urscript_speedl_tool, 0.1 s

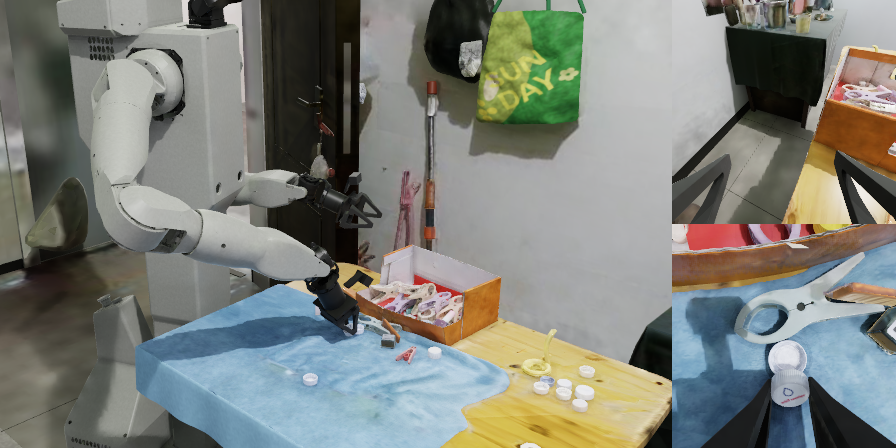R 31 869 1660, 38 89 25, 54 0 -84, 30. L 104 734 2049, 89 32 -31, -33 1 -94, 90. Camera 889, 0 34 94, 100 0 0

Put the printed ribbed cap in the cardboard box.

speedl(in_tool([0.052, -0.005, -0.096, 0.00, 0.00, 0.00]), a=5) # right
rq_move(207) # right
speedl(in_tool([0.000, 0.000, 0.000, 0.00, 0.00, 0.00]), a=5) # left
rq_move(2) # left
